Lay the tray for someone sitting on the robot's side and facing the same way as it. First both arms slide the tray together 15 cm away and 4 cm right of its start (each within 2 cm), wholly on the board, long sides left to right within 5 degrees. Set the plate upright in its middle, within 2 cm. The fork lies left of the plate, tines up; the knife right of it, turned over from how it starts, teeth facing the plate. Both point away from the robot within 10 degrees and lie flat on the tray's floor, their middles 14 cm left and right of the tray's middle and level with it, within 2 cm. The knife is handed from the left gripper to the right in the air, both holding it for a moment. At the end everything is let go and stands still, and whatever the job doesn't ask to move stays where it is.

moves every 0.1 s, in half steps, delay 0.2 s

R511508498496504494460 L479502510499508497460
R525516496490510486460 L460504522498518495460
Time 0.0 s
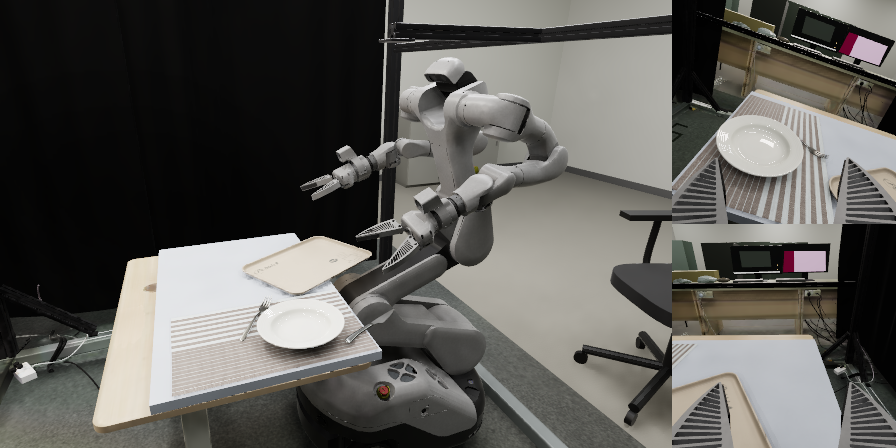C521 R474608615412533466465501594119e634570653 L521614495413539468456470585119e668569565

R545530493484516475460 L427504537496532492460e467602386
R558538492478522468460 L403504550495542490460e432632349
R571546492474526461460e529432474 L386506554492548486460
R579552493471530457475e524434475 L377508555491550488477
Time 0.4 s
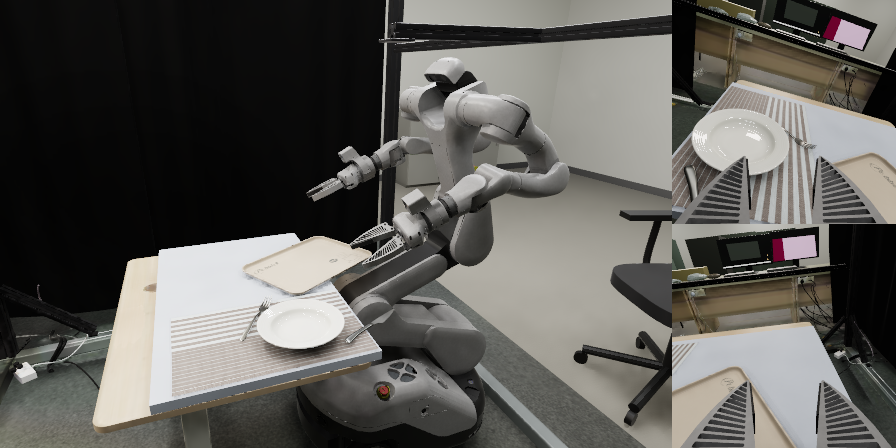C521 R480611613414541470473513595055e637564649 L512617500412543481467473590055e662582551

R583552488470528455491 L374508554491552488493
R583554490470530455500 L378512549491550488500
R583552490472530455500 L380516548491550488500e344486309
R583552488472528454500e484520626 L382524542490548486500e347448318
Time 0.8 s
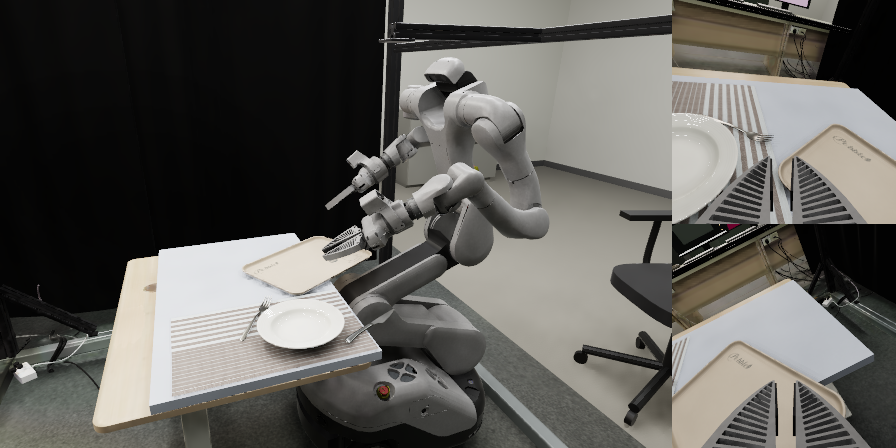C521 R495621610423559476500538593016e642552645 L490621513415552510498477597019e635602518

R580548485472524455500e488520585 L386530526488546487500
R580546480469524457500e499502508 L383524523489546490500
R566540488475524463500 L383526523489544490500
R559538496480524467500 L377522517489542490500
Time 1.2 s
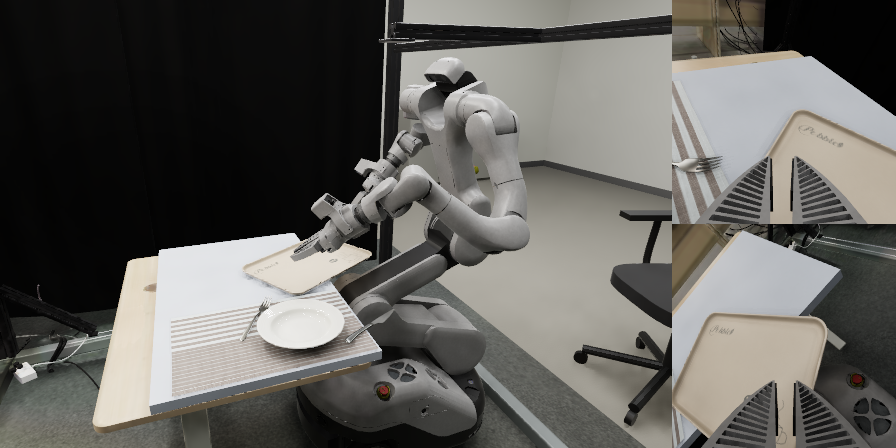C521 R511631607439575475532552579016e641550655 L469629527430561538531478593019e604593487

R543530499486516476500 L383512510491536495500
R532522501491512484500e500496500 L390502502492530497500
R515512501496506492500e501496515 L417498506496522499500e388426508
R510504497 L435488508497516501500
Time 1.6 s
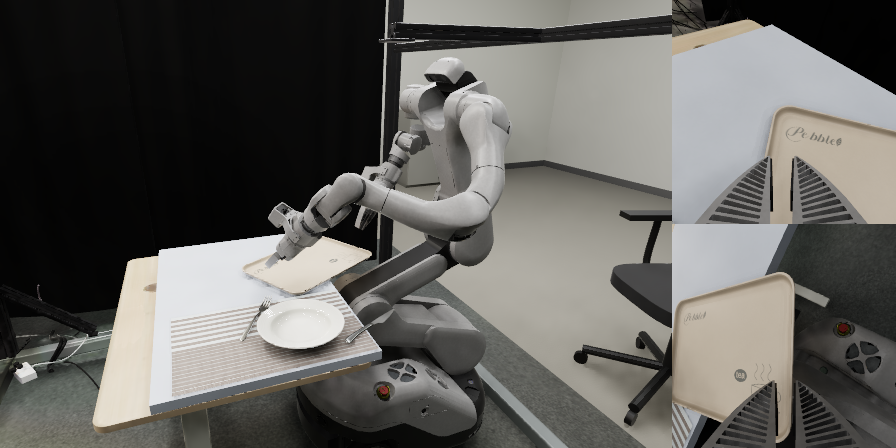C521 R522637605452583472552553566016e642549648 L450640535451569553555478580019e573575475

R503502499 L463486501497508501500
R500500500 L482488502
L496496500
hold
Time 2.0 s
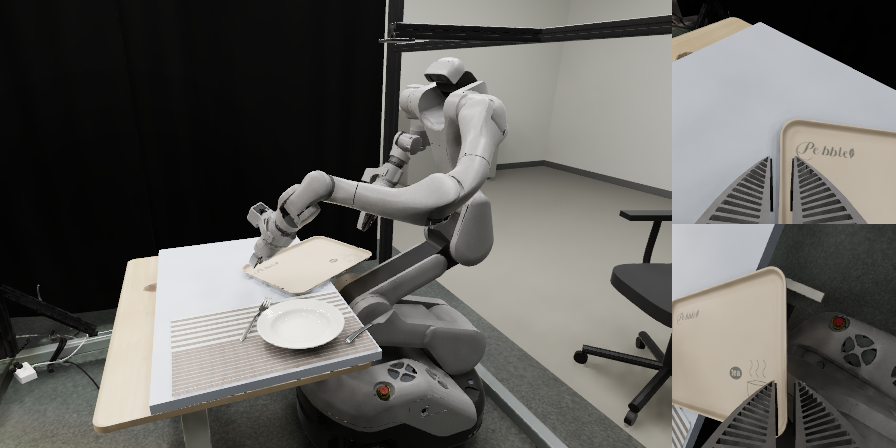C521 R523638605453584471555553565016e642549650 L441639537456571556562479575019e558566477

hold
R489518494 L491518514
R479538488 L480534525
R468548482 L472542535
R464550482 L467542537
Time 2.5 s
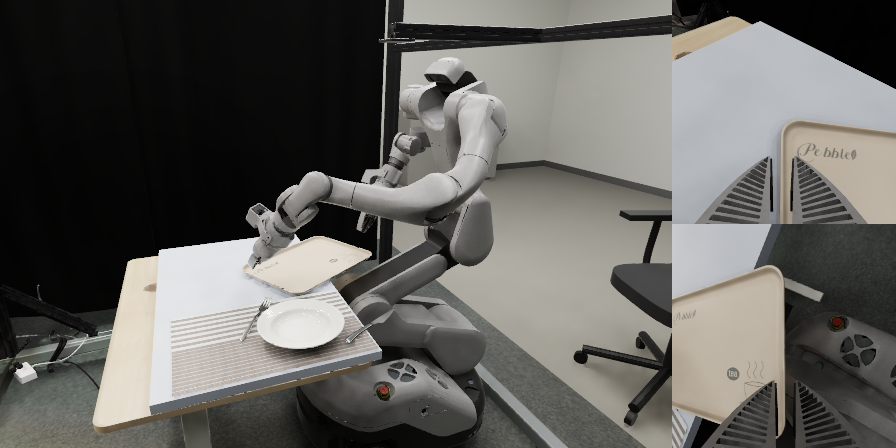C521 R522641605454584472555552565016e641552649 L439642538457571556563479575019e557566478

R468542484 L472536535
R473534486 L476528530
R481526489e482536502 L482522521
R484520492e485528505 L484516515
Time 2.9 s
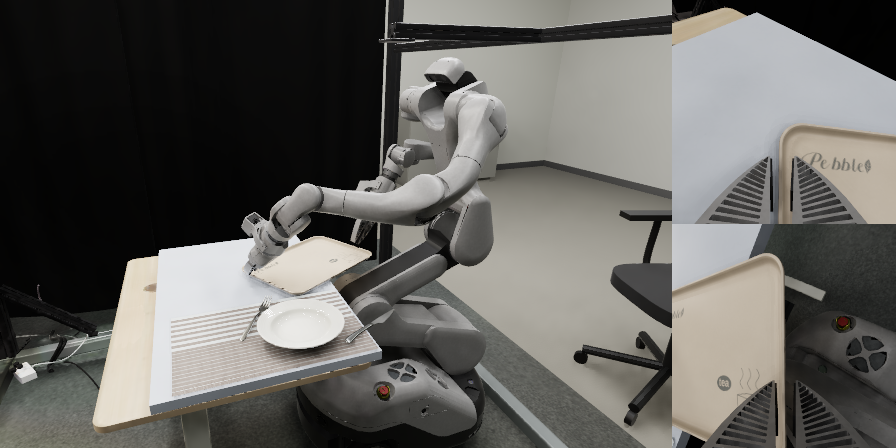C521 R517650602453584471555553565016e637565646 L435650545457571556563479575019e551568484

R489510494 L489508507
R495502496 L495500502
hold
hold
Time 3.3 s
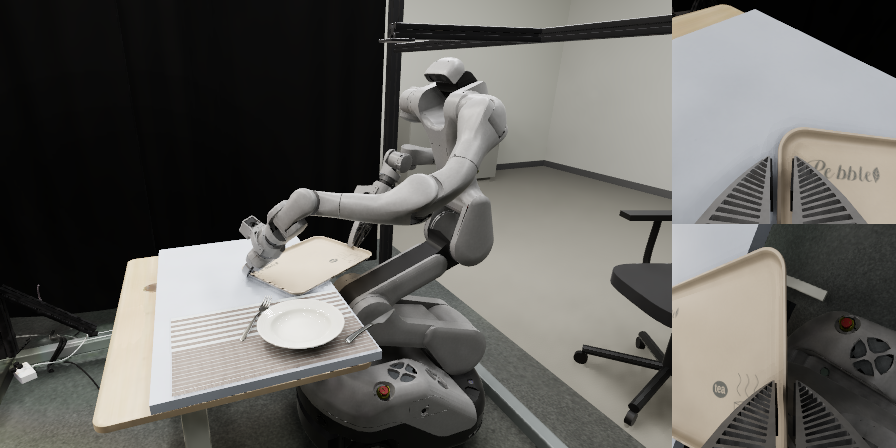C521 R515653600453584472555553565016e635570646 L433653547457571556563479575019e549569487

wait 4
R500500500500500500495 L499502497500500500495
R500500500500500500495 L499500497500500500495
R500500500500500500494 L500500500500500500492
R500500500500500500495 L499500502502500501494
R500500500500500500495 L499500502502500501495
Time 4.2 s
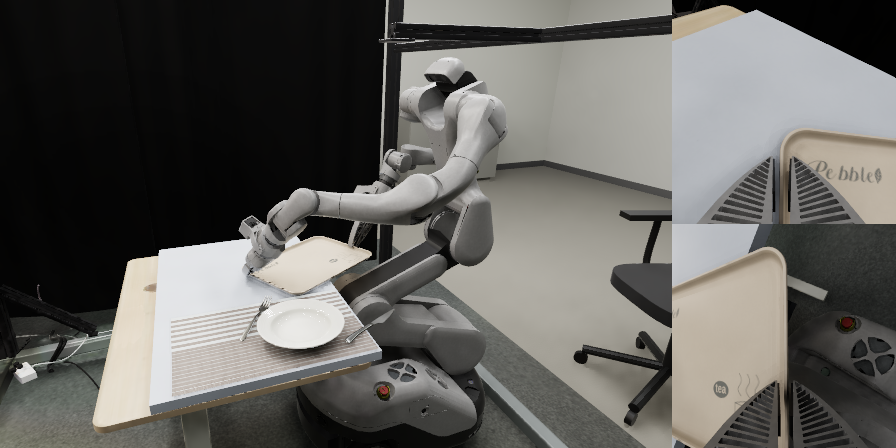C521 R514653600453584471555553565011e635570646 L432653547457571556563479575014e549569487

R500500500500500500495 L500500500500500500495
R493494502503496503495 L501498498504498501495
R483488505506492507495 L501496496507496505495
R473490509506488507506 L501496492508492503495
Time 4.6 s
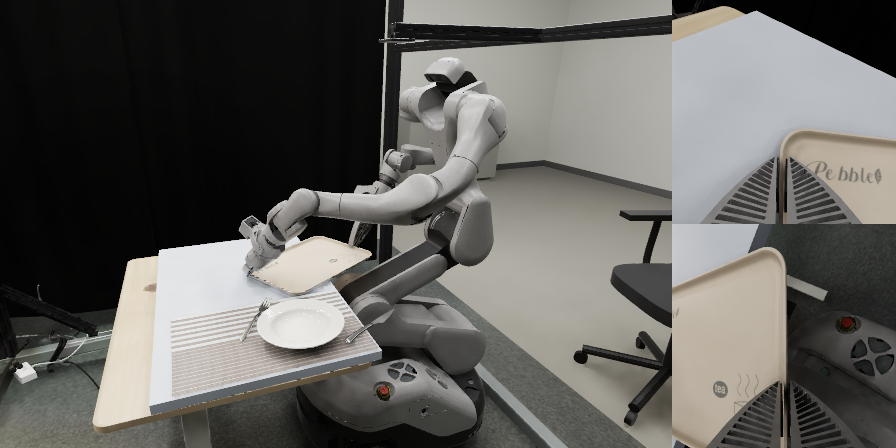C521 R514653600453584471555553565005e634571646 L432652547456570556563479575006e549569487

R465494513504488506500 L501500492504490501506
R461494513502486505500 L502506490503488499500
R458494515503484503500 L502508488503488499500
R453494517503482503500 L503508486501486496500
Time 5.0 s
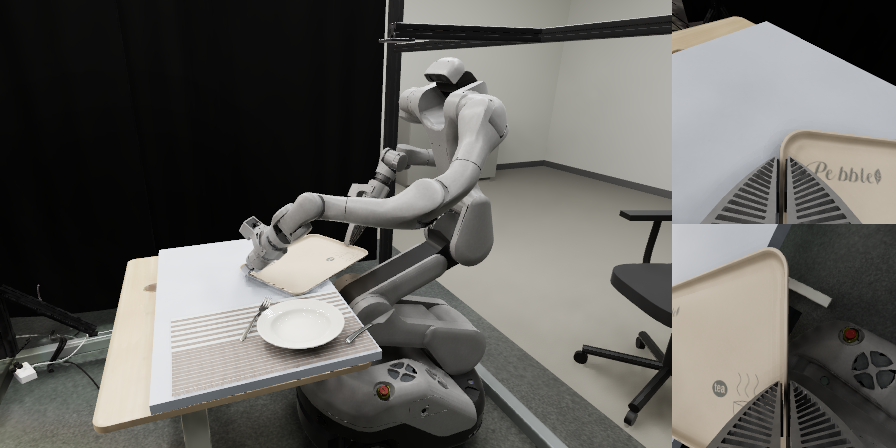C521 R510652603453583471549552570005e630577650 L431651545451567555559479578006e553572485

R447496517502482505500 L503508486501484496500
R444496520502482505500e391524680 L505508487503484499500
R443498522504480501500e379508684 L507508488503484499500
R437498526506476502500e372502645 L509508486503482497500
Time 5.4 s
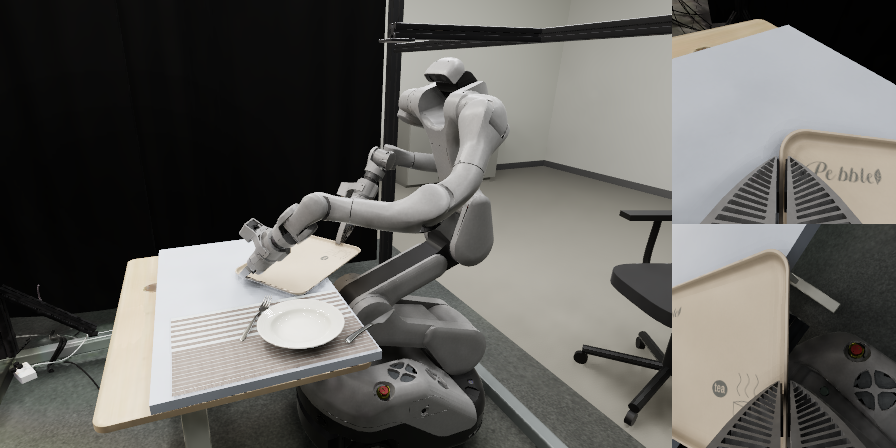C521 R502652606455583467540552575005e617588661 L429651540445567550550479584006e557575485

R433498525505474504500 L509508486503482497500
R435498521503476503500 L509508486503482499500
R434496518503476503500e391478571 L509508486504480500500
R430494517503476503500e385462575 L509506486504478500500
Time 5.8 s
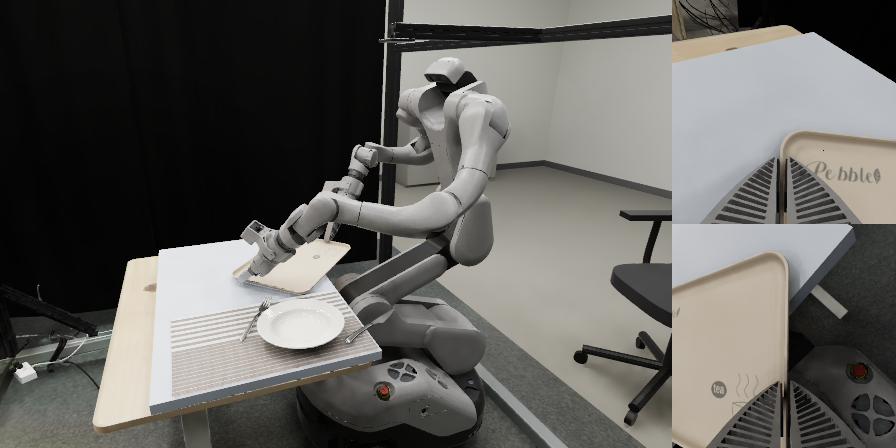C521 R491652611461584462529551581005e594589687 L429652535439567542538478590006e562581486

R430496517505474504500 L511506487503478499500
R429496514503474503500 L511506487503480499500
R426494511501474503500e389454536 L511506487503480499500
R423490508500474504500e386446531 L511504487504478500500
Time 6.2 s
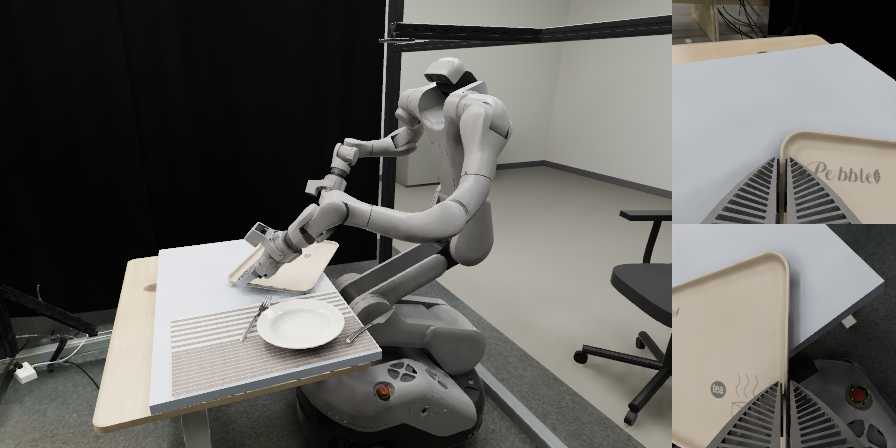C521 R478652614467584457515550585005e574584698 L429651529432566532523478595006e568588489

R425492507503474503500 L512504490504478500500
R428492504501476503500 L512504490502478501500
R423486501500476504500 L512502490502478501500
R424484498500476504500 L512502490504478501500
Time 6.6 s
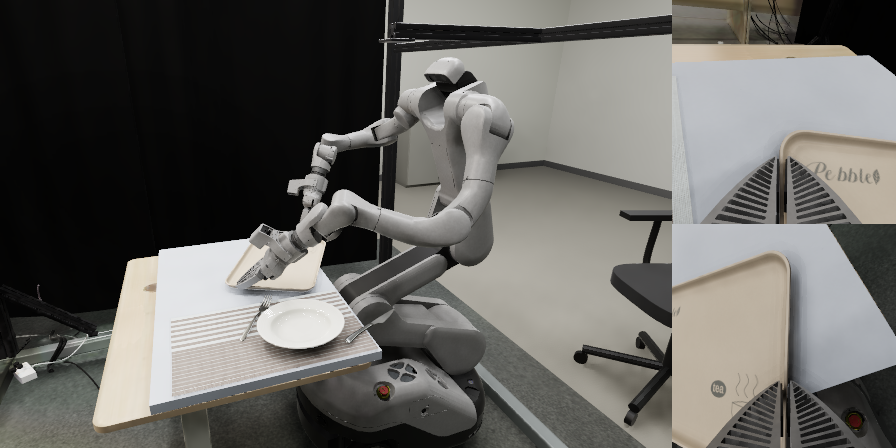C521 R465652615474583451500550586005e553576702 L430651524427565521507477597006e573594494

R420480496500476504500e406498466 L512502491504480501500
R419478496500478506500e414522449 L510500495504480501500
R418474485497480508500 L509498493502480501500
R429478478496480505500 L509498493502482501500e514516526
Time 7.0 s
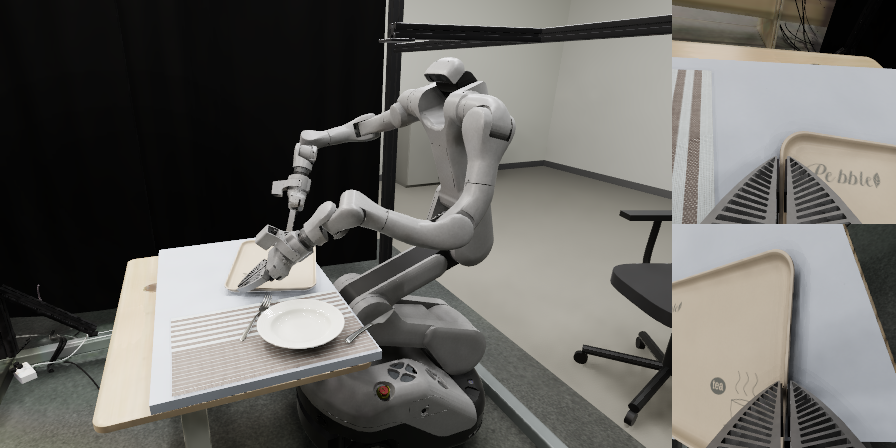C521 R454653615484584448486551585005e534572698 L432651519424564509492477597006e578600501

R438480471494480504500 L509498493502482501500e515514523
R452480461493480502500e428496446 L507498494501484503500
R468484454492480499500e434486452 L507498498501486503500
R460482468495484502500 L506498507504488501500
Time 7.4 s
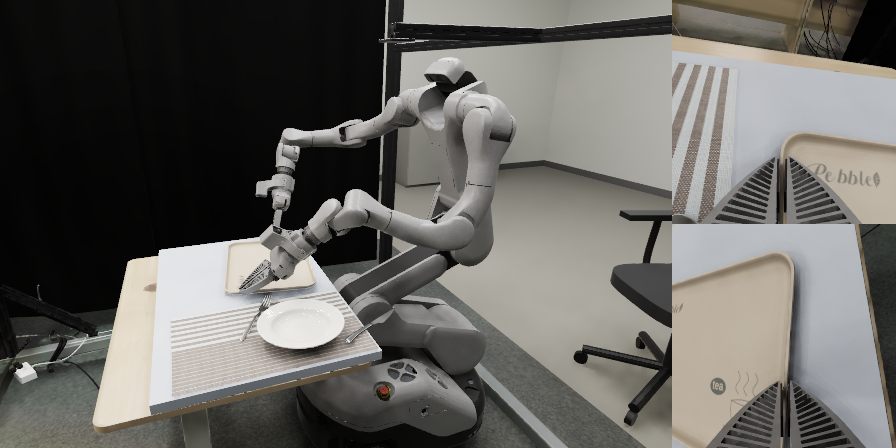C521 R443653613490583445474551582005e521576687 L434651515423564498479478595006e580604507

R500500500500500500500 L500500500500500500500
R500500500500500500500 L500500500500500500500
R511512498
R510504497
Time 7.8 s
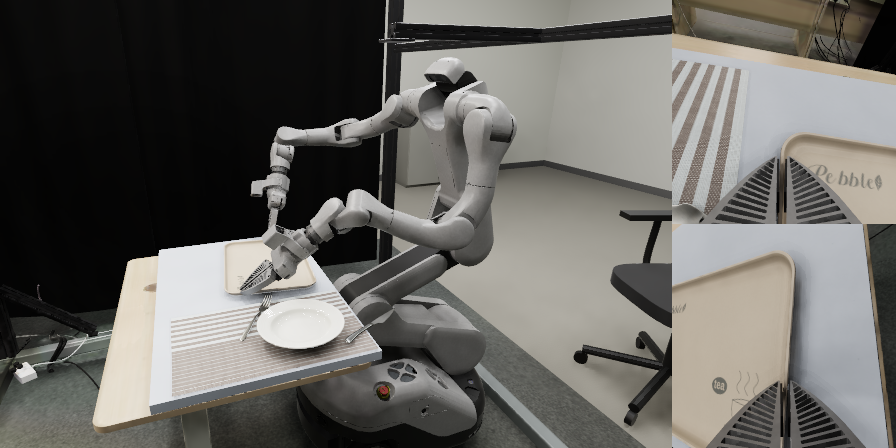C521 R440652613491583444471551581006e516575684 L435651515423564494474477594006e582605510

R511504500e505502504
R506504500
R506502500
R500502500
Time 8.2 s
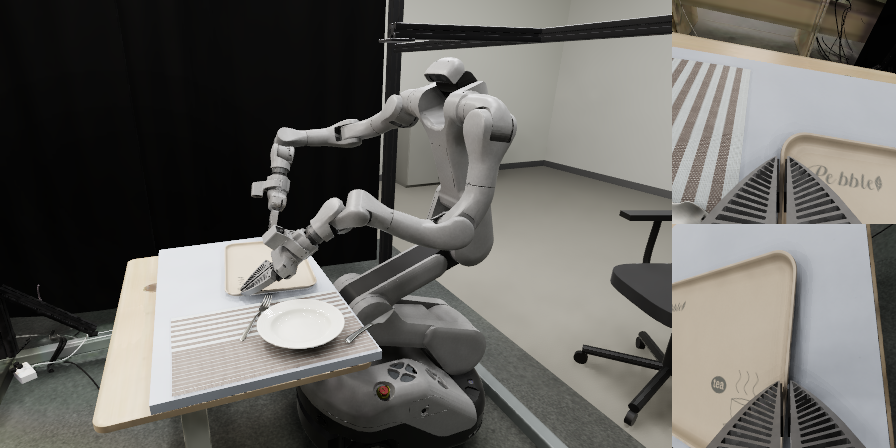C521 R440653612491583444470551581005e516576684 L435651514423564494473477594006e582606511

R496504500500496500500 L502500501500496500500
R489502500500494500500
R484502498502494501500e477476498 L502500501500494500500
R481502499501494503500e478472501 L503498499500492500500
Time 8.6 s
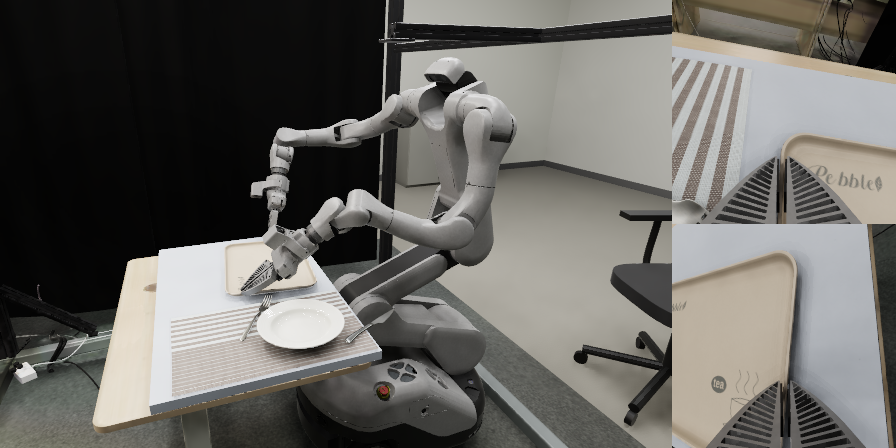C521 R440653612492582444469552580006e516575684 L435651514424564493472478593006e582606511

R476500506501494503500 L504500506502494501500
R500500500500500500500 L500500500500500500500
R500500500500500500500 L500500500
hold
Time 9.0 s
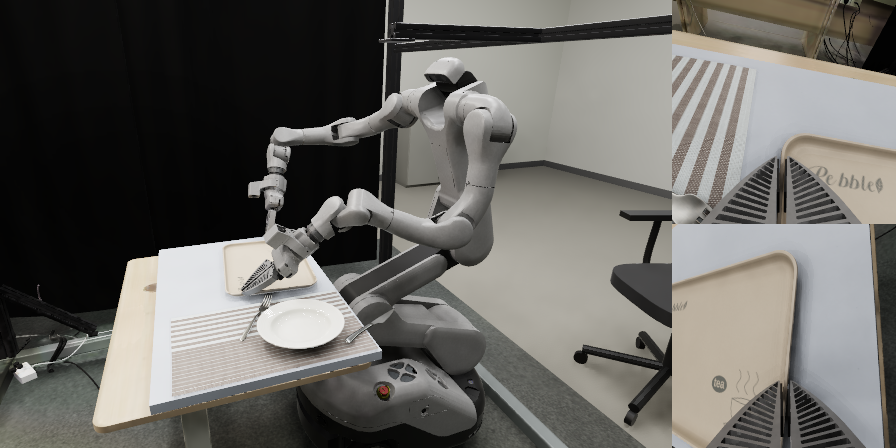C521 R438652612493582444468552579005e513574682 L436651514424564490469478592005e582607514

L504504501
L502502501
hold
hold
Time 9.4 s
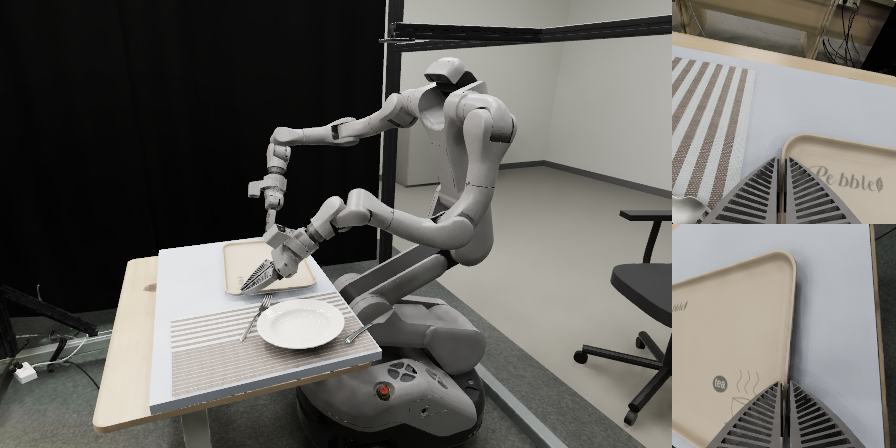C521 R438652612493582443468552579005e513574683 L436651514424564490470478593005e582606513

R498498499500498500508 L501502503500498500500
R494496498
R490494498 L501500503500496500500
R489494496499498502500e492478510
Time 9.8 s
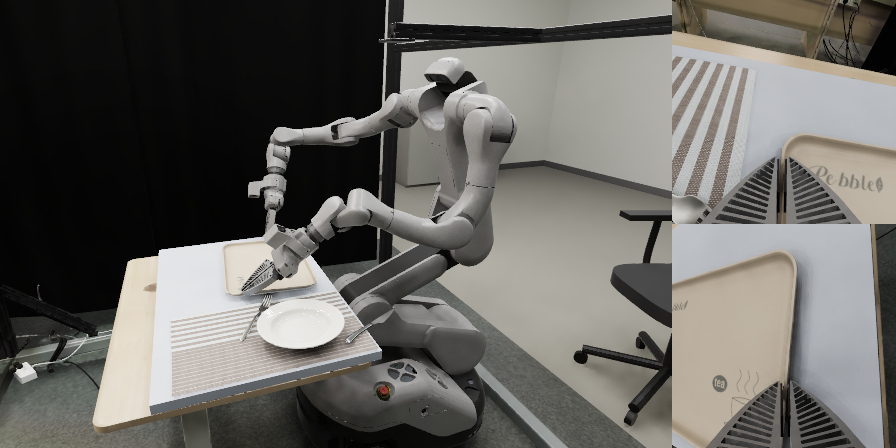C521 R438652612494582444467552579005e513574682 L436651514424564490469478592005e582606513

R488496498e491474512 L501498503502496501500
R478488502499498504500 L500498504
R478490501499496504500 L500498504502496501500
R480492497
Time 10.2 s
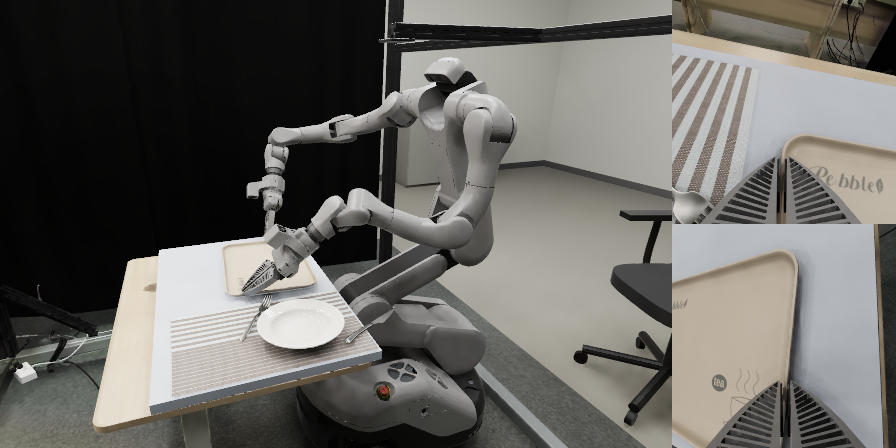C521 R437653612495582444466552579006e511571683 L436651514424564488467478592005e582607515

R483492494499496504500 L502500501500494500500
R485494494e489482502 L503500499500494500500
R487496495e489480502
R500500500500500500500 L500500500
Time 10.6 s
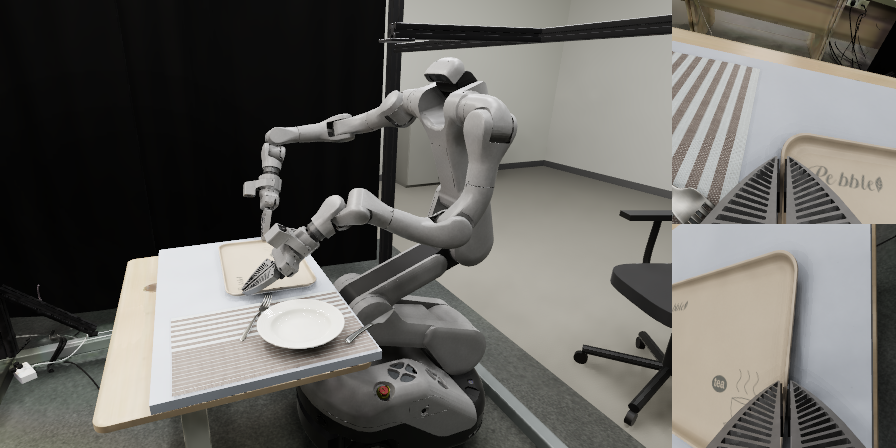C521 R435652613495582443463551578006e509570681 L436651514424564487465477591005e582607516

R500500500
R518512498
R511502498
R509500499e501490509
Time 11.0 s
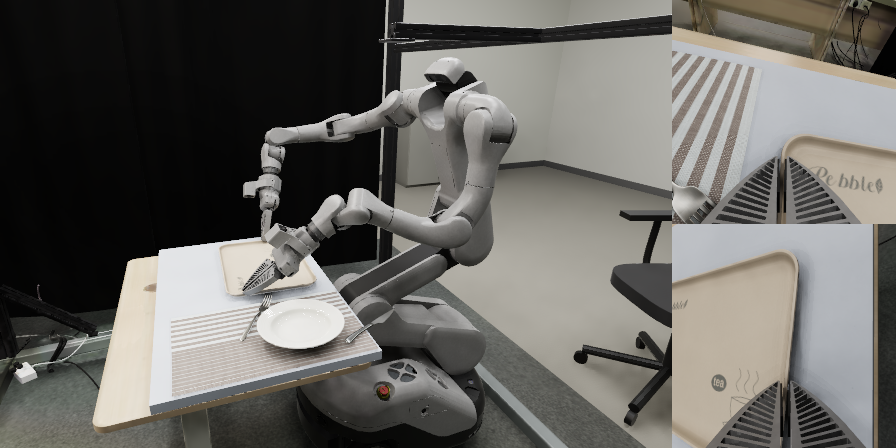C521 R435653613495583444463551578006e509570681 L436651514424564486464477591005e582607517

R503500497e499490504
hold
hold
hold
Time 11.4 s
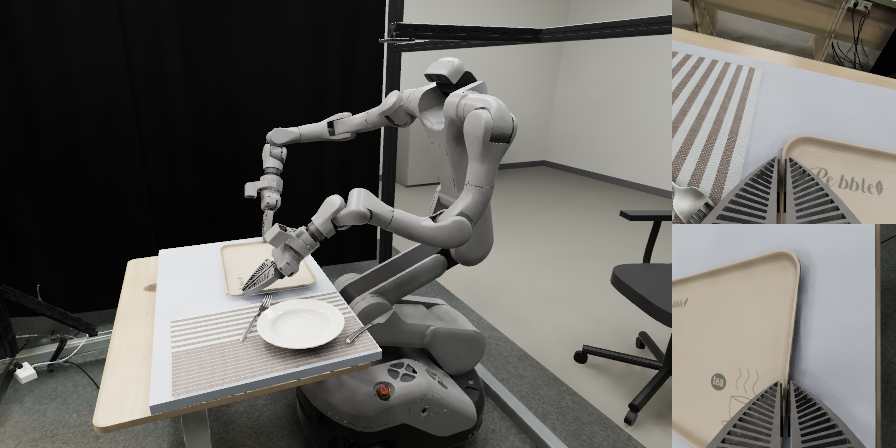C521 R436653613495582444463551578006e510569683 L436651514424564486464477591005e582607517

R503500499499500497514 L500500500500500500523
R503500499499500497513 L500500500500500500523
R499500502500500500508 L500500500500500500514
hold
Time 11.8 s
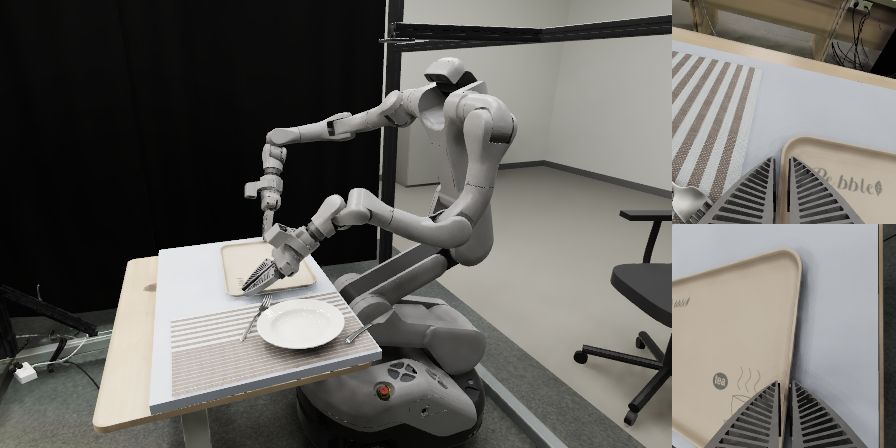C521 R436653612496582443463552577013e510569682 L436651514424564486464477590019e582607517

R499500504
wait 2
R500484513 L518484502498502499500
R500466523 L536468507498504499500
R503442537504500512500 L556442505491522497500
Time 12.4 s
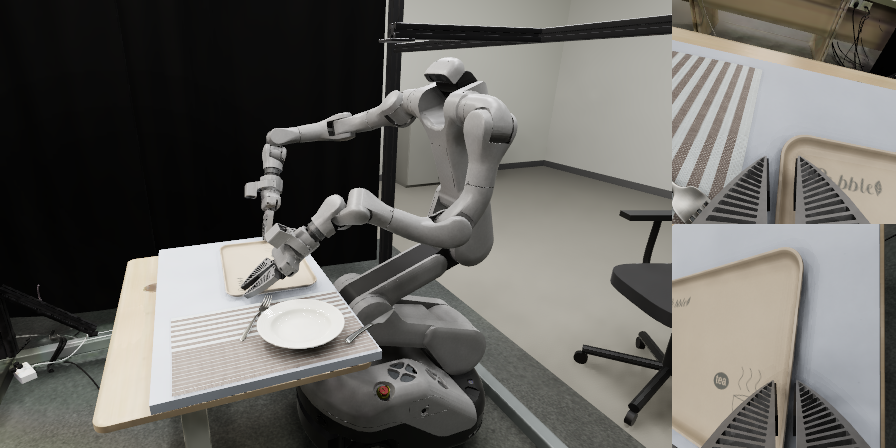C521 R436652612496582443463551577017e510568683 L437650515424564486464477591026e583607517

R503424544504500523500 L563422508482540496500
R528442540511500529500 L565414498476554495500
R547458522512500532500 L563418491474558497500e517412319
R566474505514498533500 L562442465469558497500
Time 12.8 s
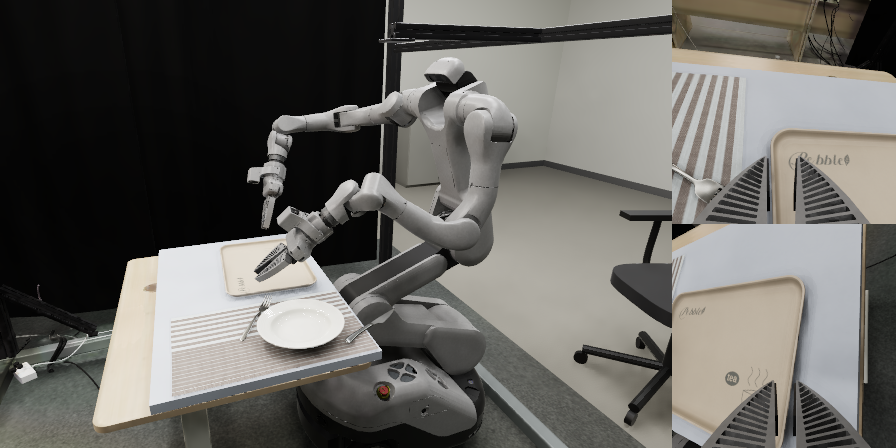C521 R436639618486582444457546578017e516562692 L447638519424564499483482597026e587605508

R593490490514500533500e631604525 L560466441465556496500
R625486478516500544500e671634522 L556484440468556495500e548306345
R639474487518506556500e708638521 L551494436469556497500e548300381
R638466502518510560500e723620518 L552496423468556499500e542318422
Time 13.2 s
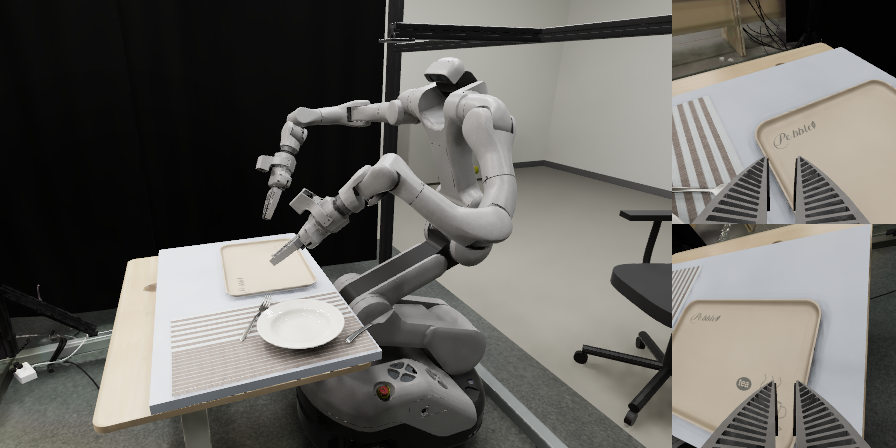C521 R439630612472580446447534578017e529560700 L459628519429568521526497597026e593583477

R633466508517512557500e720590510 L555496426469558497500e531356456
R607474499511510540500e670554501 L555496433471558498500
R581486483505504521500 L549492441473558499500
R534494489501502509500 L548494445473558499500
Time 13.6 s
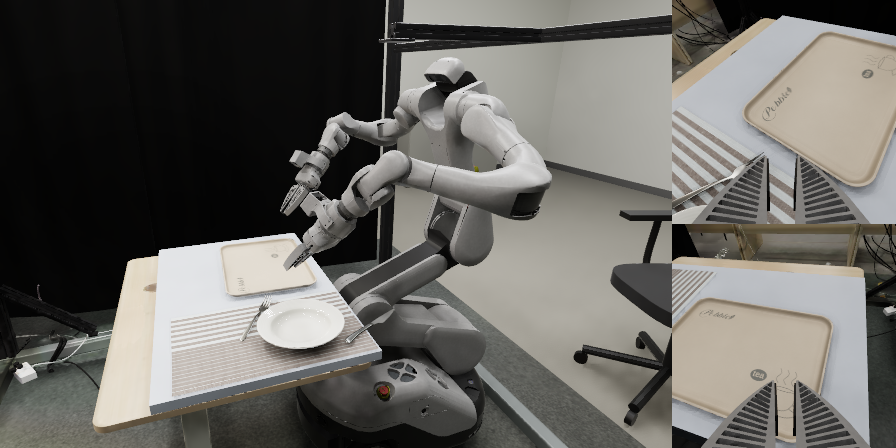C521 R457624609445570455442506581017e556578702 L471629510443574535563512577026e599553462

R515500493 L545490446475558499500
R506502496 L544492450477558498500e485498499
R504502495 L545494453475558497500e479506499
R504502495 L549498460477558498500
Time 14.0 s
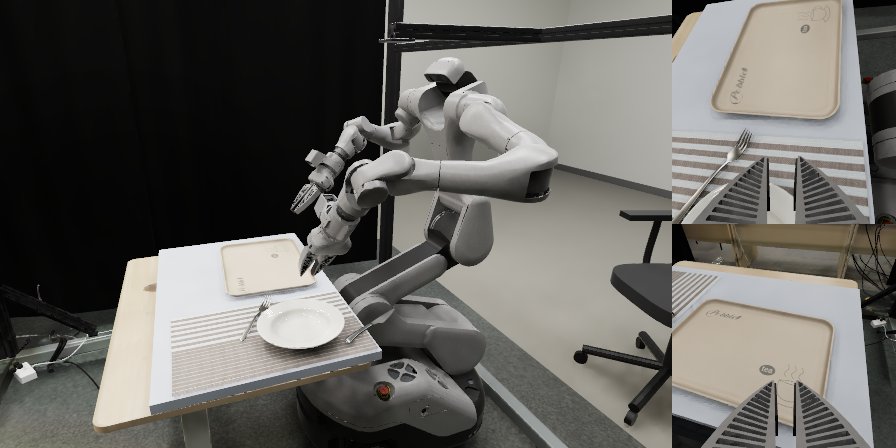C521 R464622608439567457443500582017e568580701 L482630500462582542589521541026e599543460

R504502495 L551500459477560498500
L554506456474560495500
L552496445472558496500
L553488430465558496500
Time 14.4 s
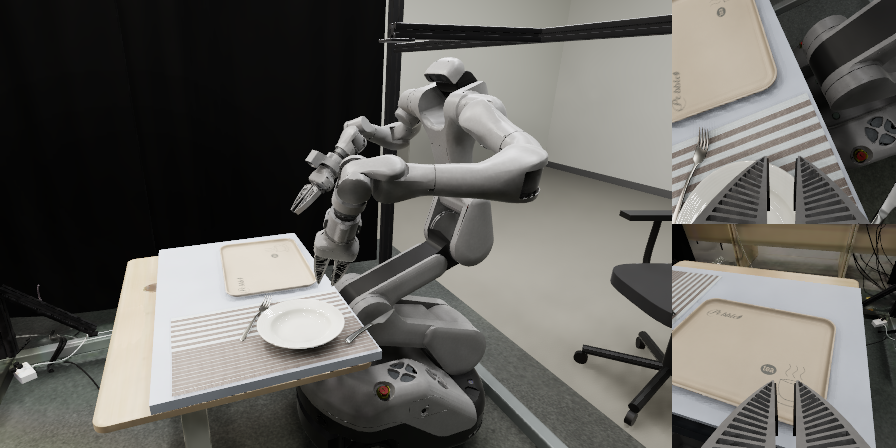C521 R464622608439567457443501582017e568580701 L496634494484590541598518498026e593541460

L562494423462560494500e464404500
L566498426462560494500e471416502
L561498433464556493500e479432505
L532490454475542499500
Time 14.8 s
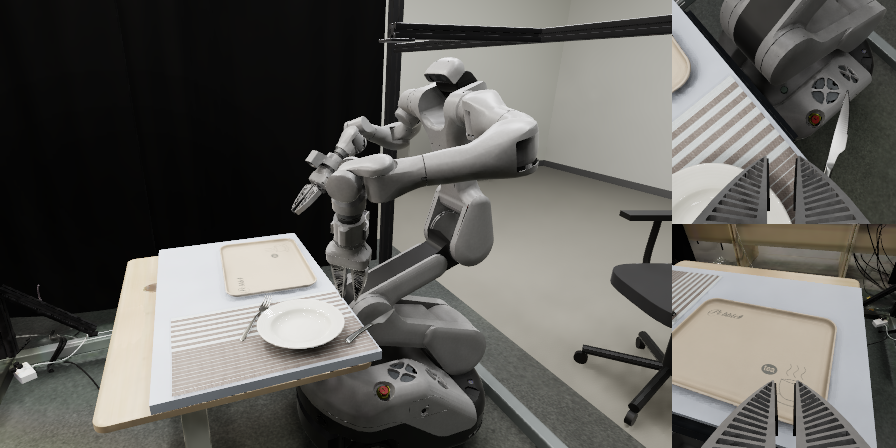C521 R464623607439567457443501582017e568580701 L512640486505596526592506461026e586529459

L512490473485526501500
L510500489492512499500
L500498494
L497498497
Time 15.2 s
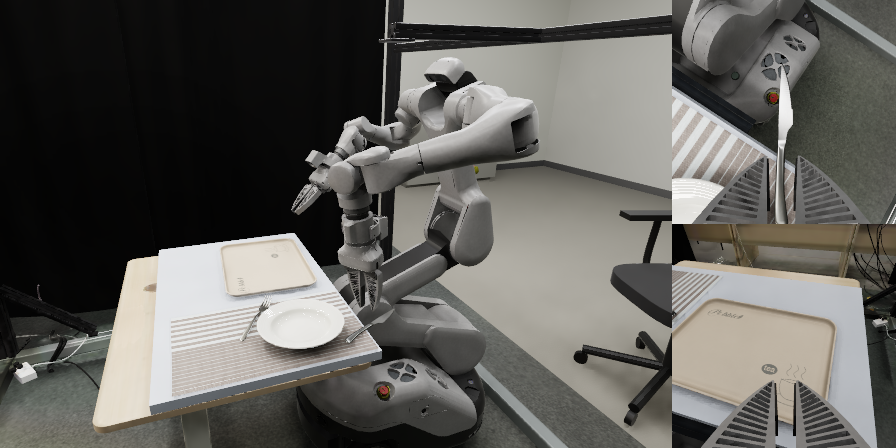C521 R465623607439567457443501582017e568580701 L520641478512599509580496440026e584521459

hold
hold
hold
hold
hold
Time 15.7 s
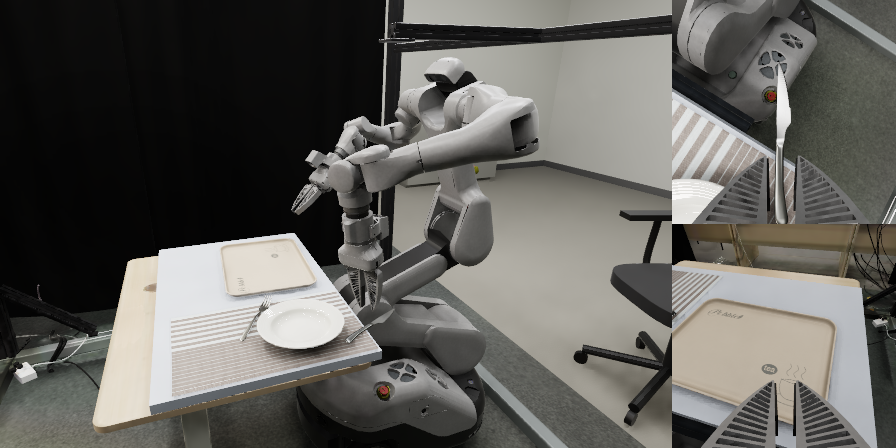C521 R465623607439567457443501582017e568580701 L520641477512599508579495438026e583521460

hold
L496520499500502500500
L491540497500504500500
L494546500
L499544502
L503536503e475494506
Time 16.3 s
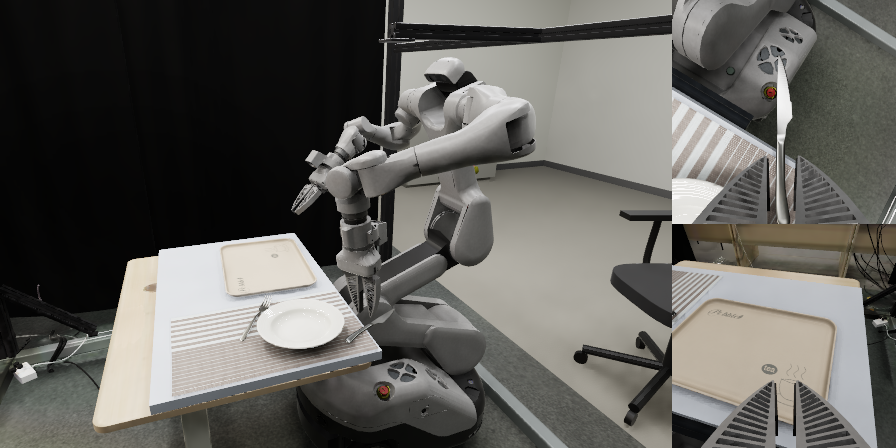C521 R465623607439567457443501582017e568580701 L519644476512599507578495438026e581522460

L503530503e474488507
L482506498
L487506500
L496510500
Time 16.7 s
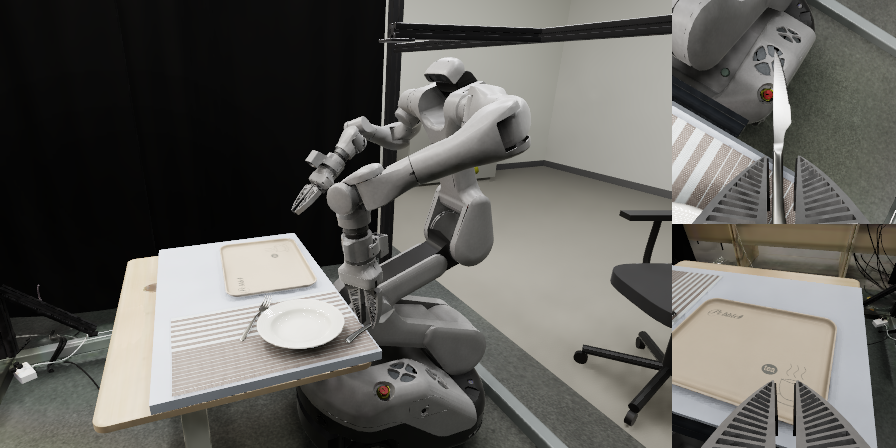C521 R465623607439567457443501582017e568580701 L520652477514599507577494437026e577522461

L498510499e485490505
L500506500e485488505
L490494498
L492496499
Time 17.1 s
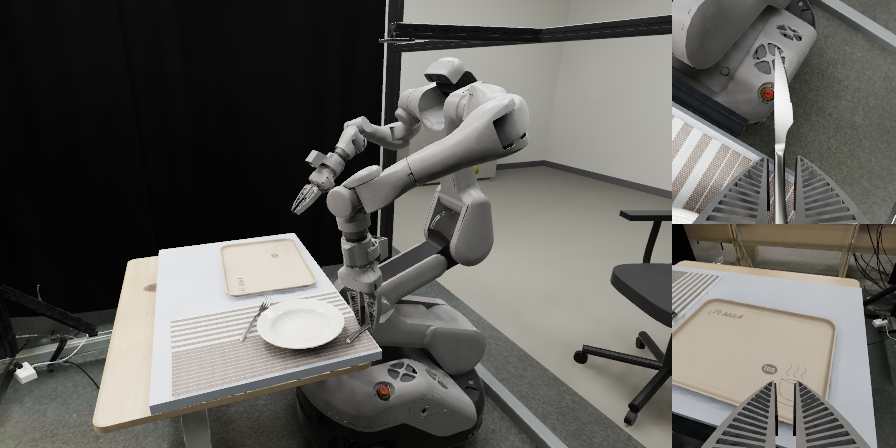C521 R465623607439567457443501582017e568580701 L520654477514599507577494436026e575521461

L495500502
L495500502
hold
hold
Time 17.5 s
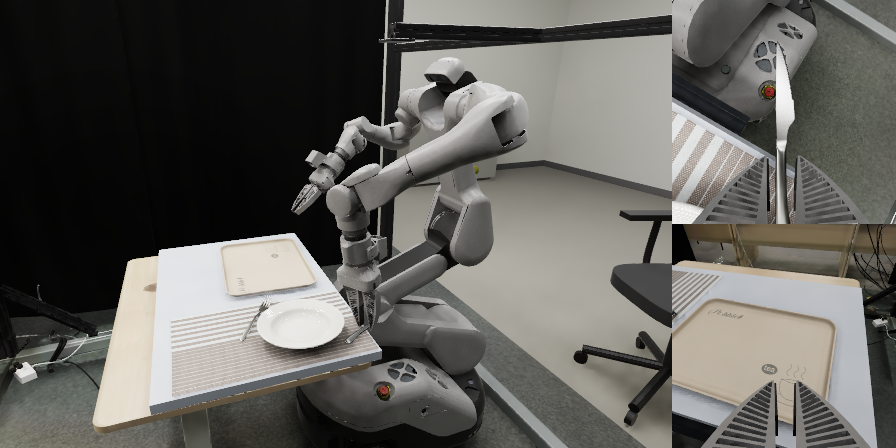C521 R465623607439567457443501582017e568580701 L519654477513599507577494437026e575520462

hold
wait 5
L500500500500502500473
L500500500500502500473
L502500501500502500491
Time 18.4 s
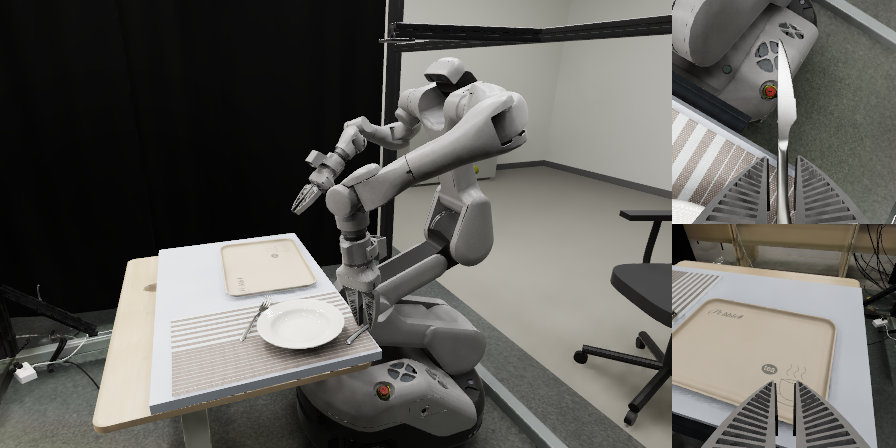C521 R465623607439567457443501582017e568580701 L519654477513599507577495437018e574520462

L504496500
L504496500
L504498500
L504500500
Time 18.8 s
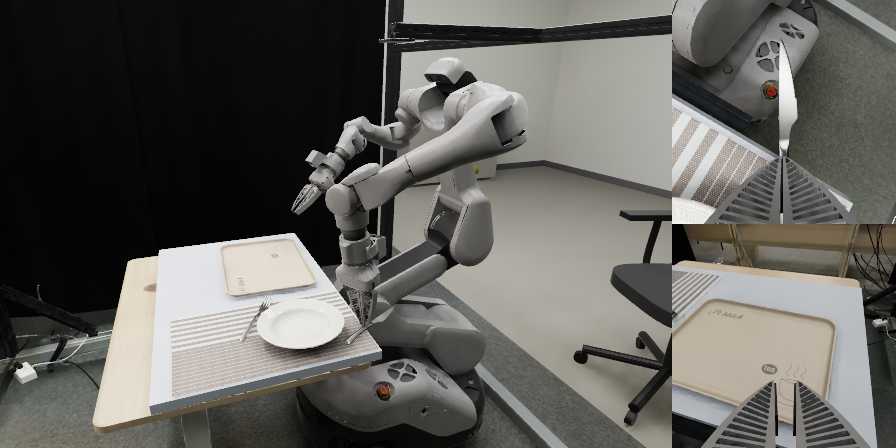C521 R465623607439567457443501582017e568580701 L519653477512599507577495437000e575520462

L504500500
L504500500
L503480497
L501462498
L488444498
L479432494
L476444491e487458512
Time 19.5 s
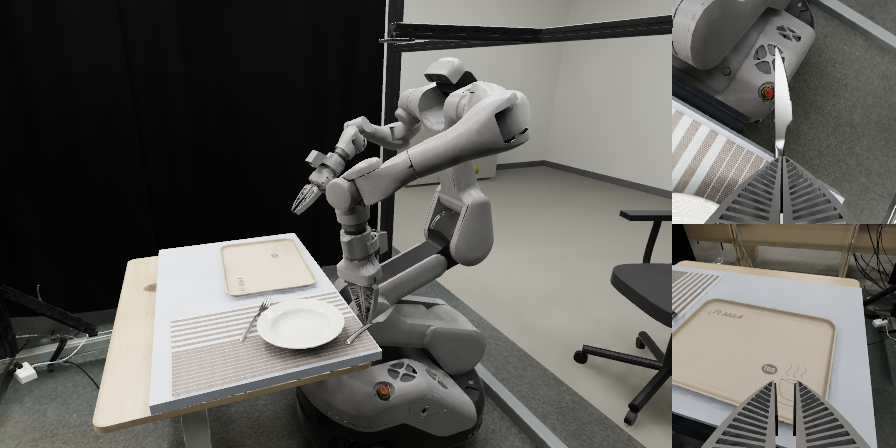C521 R465623607439567457443501582017e568580701 L520649477513599507577494436000e576518462

L474458490e477458515
L470470493
L484486498
hold
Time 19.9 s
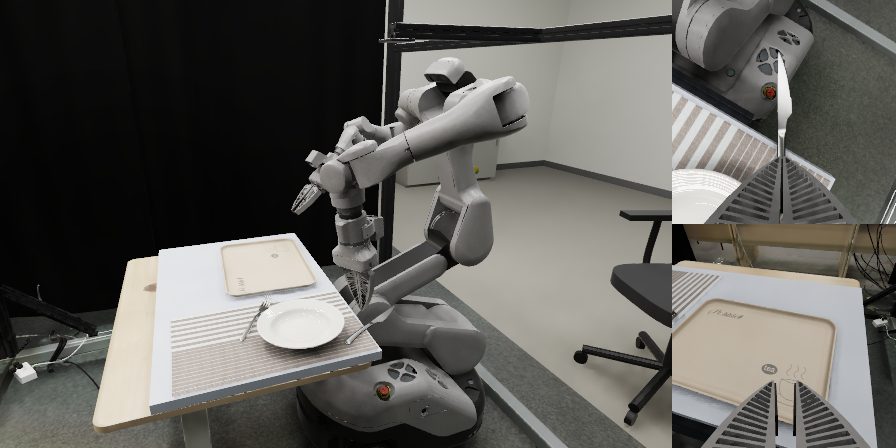C521 R465623607439567457443501582017e568580701 L516640475513599507577494436000e575512463

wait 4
L506512507498500506525
L513526511493500512525
L519532513490498516518
L519532518489498517500e555504490
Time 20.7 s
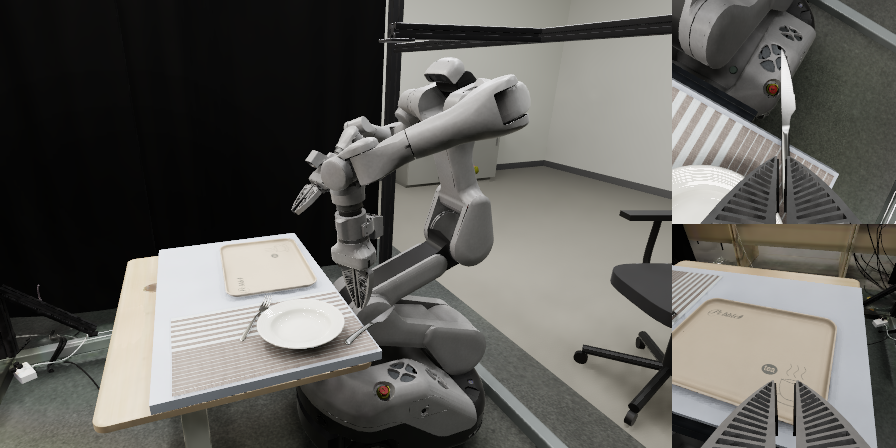C521 R465623607439567457443501582017e568580701 L516640476510599505576495435014e577511463

L517532517489498517500e548502492
L501518513489498519500
L497508508494498511500
L498502506
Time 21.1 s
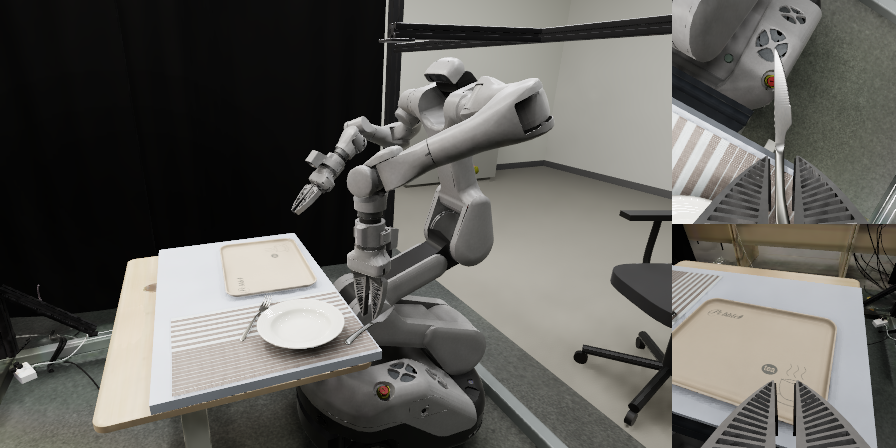C521 R465623607439567457443501582017e568580701 L521648478500600497577498436023e586513460

L496498499
L497498497
L497498497
L496498499
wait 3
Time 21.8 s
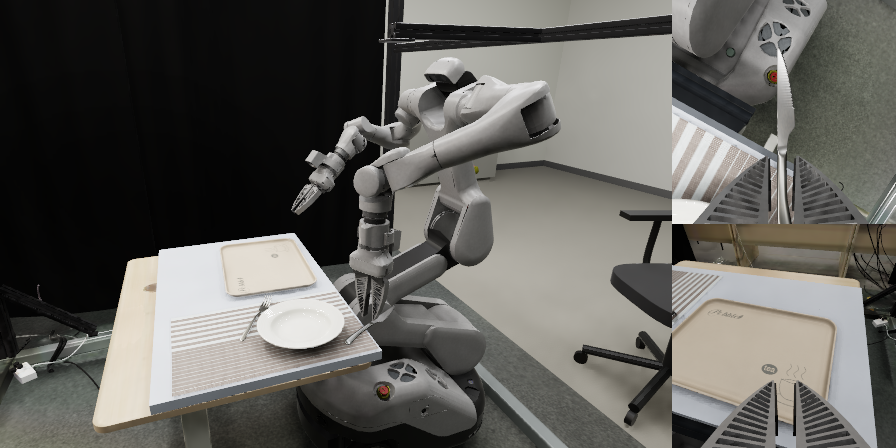C521 R465623607439567457443501582017e568580701 L521649479497600496577499436023e589514460

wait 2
L500508500
L498516499
L499520497
L500520496
L499518497e476480506
